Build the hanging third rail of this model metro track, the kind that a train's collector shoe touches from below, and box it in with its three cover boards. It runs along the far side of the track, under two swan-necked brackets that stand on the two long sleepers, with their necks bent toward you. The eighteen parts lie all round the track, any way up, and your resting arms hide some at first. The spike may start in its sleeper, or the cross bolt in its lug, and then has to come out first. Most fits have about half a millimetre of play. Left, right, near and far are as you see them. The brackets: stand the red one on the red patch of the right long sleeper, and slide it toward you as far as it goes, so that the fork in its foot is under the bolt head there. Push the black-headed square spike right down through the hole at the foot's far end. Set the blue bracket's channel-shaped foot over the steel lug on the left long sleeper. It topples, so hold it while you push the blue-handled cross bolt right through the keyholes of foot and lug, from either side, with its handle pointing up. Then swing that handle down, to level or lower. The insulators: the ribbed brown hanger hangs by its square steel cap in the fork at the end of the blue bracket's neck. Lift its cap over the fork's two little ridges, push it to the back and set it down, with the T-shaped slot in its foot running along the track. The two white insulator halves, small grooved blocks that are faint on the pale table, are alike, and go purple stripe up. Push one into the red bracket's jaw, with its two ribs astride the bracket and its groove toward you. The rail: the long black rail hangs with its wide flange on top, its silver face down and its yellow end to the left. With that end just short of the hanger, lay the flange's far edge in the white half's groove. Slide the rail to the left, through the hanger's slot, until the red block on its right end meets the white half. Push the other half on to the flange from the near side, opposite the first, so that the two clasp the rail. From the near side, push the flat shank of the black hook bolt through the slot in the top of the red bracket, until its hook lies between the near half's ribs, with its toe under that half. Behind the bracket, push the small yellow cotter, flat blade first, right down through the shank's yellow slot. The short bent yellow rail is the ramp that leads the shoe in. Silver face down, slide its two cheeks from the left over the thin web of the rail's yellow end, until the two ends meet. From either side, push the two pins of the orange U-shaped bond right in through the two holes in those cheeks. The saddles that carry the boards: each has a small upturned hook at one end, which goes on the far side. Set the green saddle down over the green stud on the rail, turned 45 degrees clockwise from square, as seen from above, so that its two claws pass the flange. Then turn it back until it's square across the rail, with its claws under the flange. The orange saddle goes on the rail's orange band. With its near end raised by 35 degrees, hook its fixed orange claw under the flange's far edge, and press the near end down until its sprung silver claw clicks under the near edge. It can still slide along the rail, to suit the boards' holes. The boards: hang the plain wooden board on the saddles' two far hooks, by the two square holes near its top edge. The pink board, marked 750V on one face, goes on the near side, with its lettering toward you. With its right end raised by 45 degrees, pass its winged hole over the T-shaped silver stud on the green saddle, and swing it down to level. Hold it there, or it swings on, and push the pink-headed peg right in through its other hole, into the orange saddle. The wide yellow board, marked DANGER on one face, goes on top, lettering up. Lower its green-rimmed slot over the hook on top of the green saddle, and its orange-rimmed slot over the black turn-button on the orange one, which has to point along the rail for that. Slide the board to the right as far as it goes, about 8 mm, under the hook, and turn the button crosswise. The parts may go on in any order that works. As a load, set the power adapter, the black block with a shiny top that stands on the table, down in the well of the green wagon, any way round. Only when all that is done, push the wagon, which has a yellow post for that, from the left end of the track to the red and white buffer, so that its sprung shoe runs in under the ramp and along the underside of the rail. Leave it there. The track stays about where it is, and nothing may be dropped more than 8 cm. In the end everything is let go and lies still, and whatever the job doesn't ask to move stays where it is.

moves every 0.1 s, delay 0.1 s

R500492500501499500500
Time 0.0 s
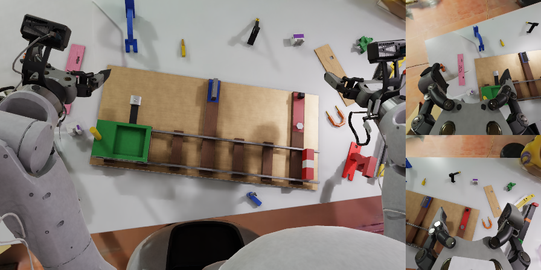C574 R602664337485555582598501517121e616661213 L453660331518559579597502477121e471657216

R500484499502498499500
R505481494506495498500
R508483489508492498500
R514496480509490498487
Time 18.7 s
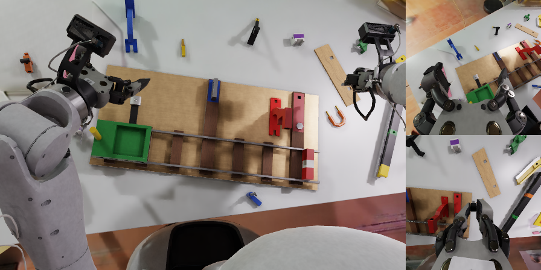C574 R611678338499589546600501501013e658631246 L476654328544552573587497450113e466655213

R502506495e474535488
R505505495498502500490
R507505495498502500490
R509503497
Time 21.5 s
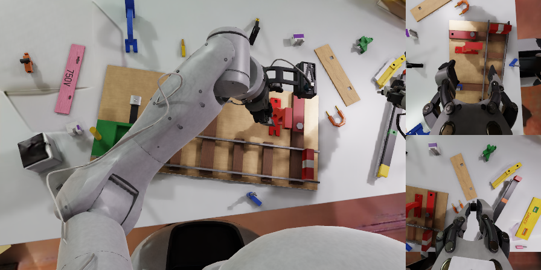C574 R640683334493579560600501509013e665631220 L562677315556583496494499400069e473641260

L519514500502503506500
L511511500500502503500
L509507500
L504502502e496491508
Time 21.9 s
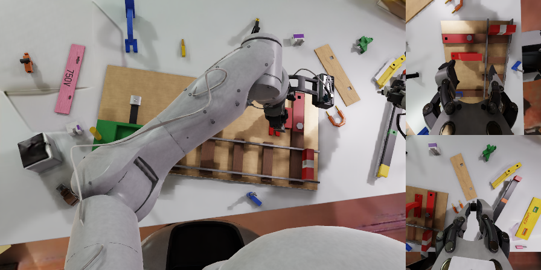C574 R640683334493579561600501509013e665631220 L569684314549587494489499401069e479636266

L502499501e493491507
L498499503
hold
hold
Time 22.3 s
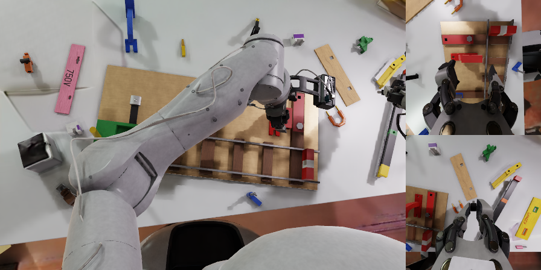C574 R640683334493579561600501509013e665631220 L570684314549587494489499401069e478634268

hold
hold
L505507500501500499500
L510514500
L511518496
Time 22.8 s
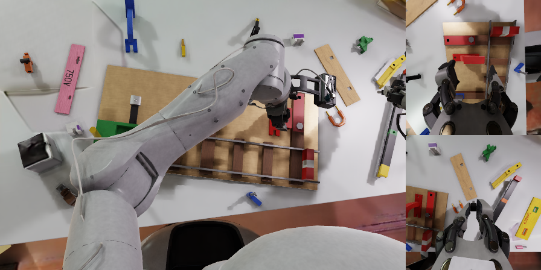C574 R640683334493579561600501509013e665631220 L571685315549587495489501401069e479634268

L510517496e505498503
L508514497e503496504
L505511500
L504506500
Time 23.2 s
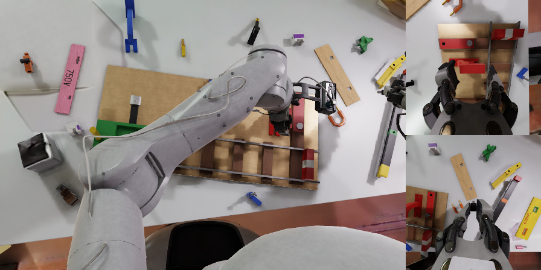C574 R640683334493579561600501509013e665631220 L575692314550587495489500401069e482634268

L503504500
L501502500500499500460
L501501499500499500460e498496503
L500501499500500500460e498496503
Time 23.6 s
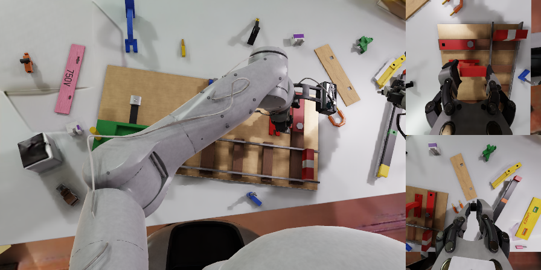C574 R640683334493579561600501509013e665631220 L577693313550587495490500400057e483634268

L498501500500501500460
L498500501500500500460
L499498501
L499495500
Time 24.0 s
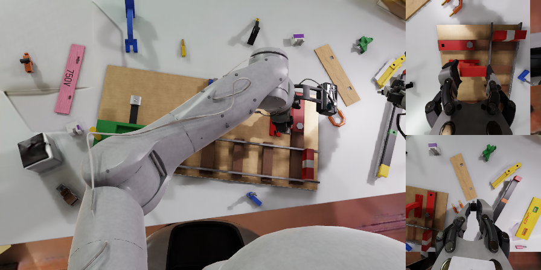C574 R640683334493579561600501509013e665631220 L576693313550587495490500401057e482633269

L500488500
L501482501
L501477502
L500475502e494489509
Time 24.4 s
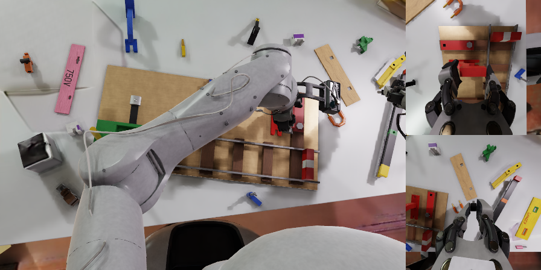C574 R640683334493579561600501509013e665631220 L576687313549587495490500401057e481632270

L501484502e495491507
L500495502
hold
hold
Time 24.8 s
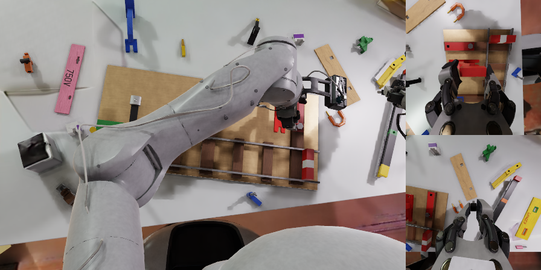C574 R640683334493579561600501509013e665631220 L576683313549587495490500401057e480630271

hold
L503494502
L506488503
L519492510
L530500516
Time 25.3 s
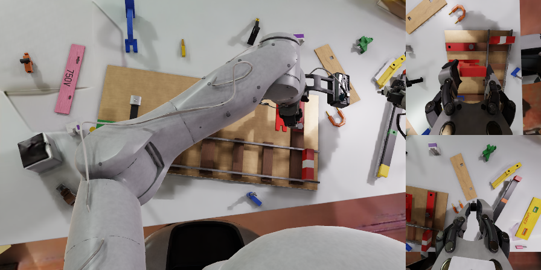C574 R640683334493579561600501509013e665631220 L578681315549587495490500401057e483628272

L535504518
L535506518
L524509513
L513513507
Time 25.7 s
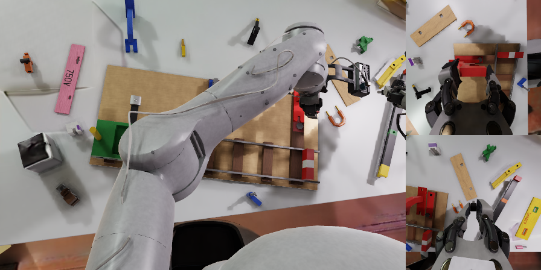C574 R640683334493579561600501509013e665631220 L591683322550587495490500401057e497623275

L505513503e510491503
L503510500e504493503
L500505501
hold
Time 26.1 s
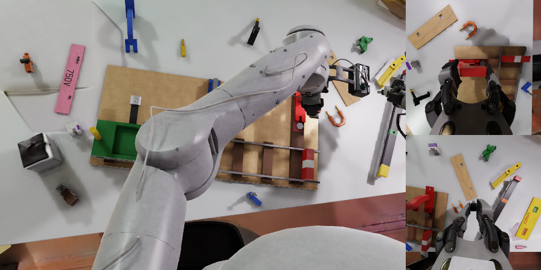C574 R640683334493579561600501509013e665631220 L593688323550587495490500400057e502620275

L502498499
L502499499
hold
hold
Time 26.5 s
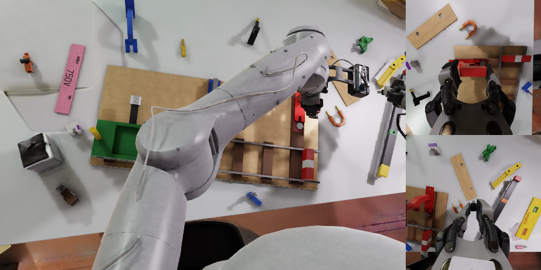C574 R640683334493579561600501509013e665631220 L593688323549587495490500401057e502620275

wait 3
L500500501
L500503501
L500505500
L499504497
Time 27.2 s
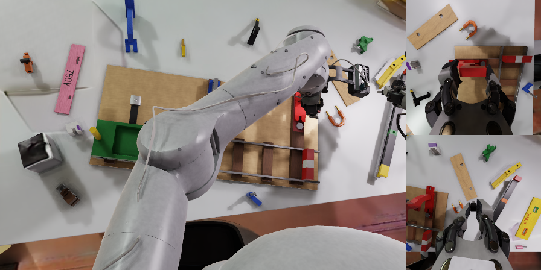C574 R640683334493579561600501509013e665631220 L593689323550587495490501401057e503620275

L499502494e494497503
L498502493e492497504
L496501496
L498500498
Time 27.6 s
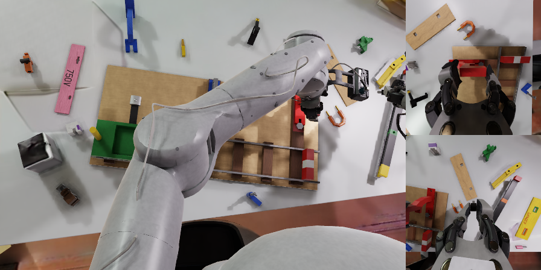C574 R640683334493579561600501509013e665631220 L593689321550587495490500401057e501620276

hold
hold
hold
L499500496
L499500493
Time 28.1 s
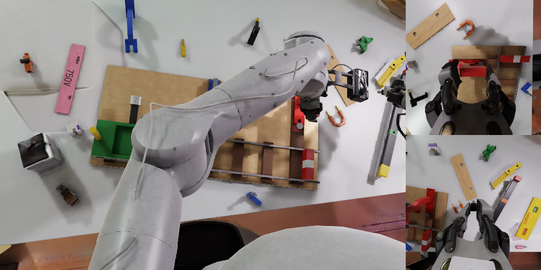C574 R640683334493579561600501509013e665631220 L593689321549587496490501400057e500620276

L500500491
L500500492
L500500495
L500500494
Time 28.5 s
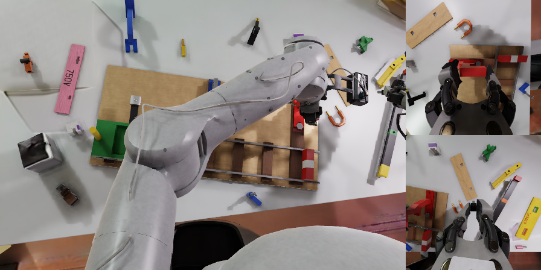C574 R640683334493579561600501509013e665631220 L592689318549587496490501400057e497621276

L500500492
L501500494
L501500498
Le498496503
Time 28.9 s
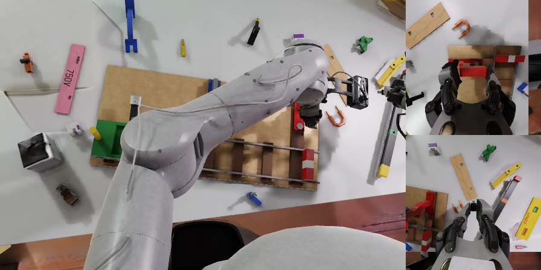C574 R640683334493579561600501509013e665631220 L592689317549587495490501401057e496622276

Le498496503
hold
hold
hold
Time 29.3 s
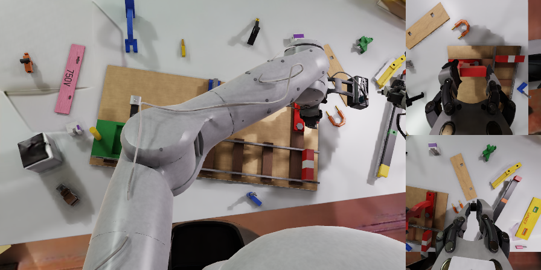C574 R640683334493579561600501509013e665631220 L592689317549587495490500401057e496621276

hold
L500500499500501499514
L500500499500501500512
L500500500501500500510
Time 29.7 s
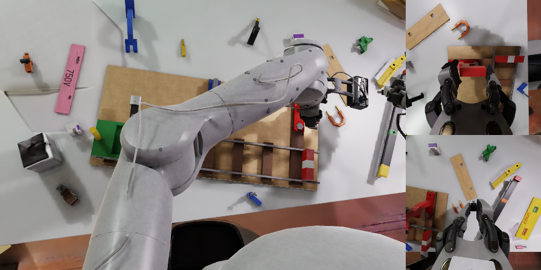C574 R640683334493579561600501509013e665631220 L593689316550586495489500401066e496621276

hold
hold
L498502500
hold
